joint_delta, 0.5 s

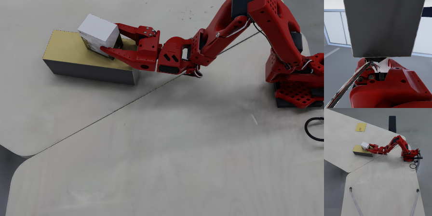R joints 6 37 29 -74 -88, 328 -48 95, 99 -11 12, 12 99 0, 36. Camera 212 262 527, 5 -38 -92, -100 0 -5

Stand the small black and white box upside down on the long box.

R496537479474500516
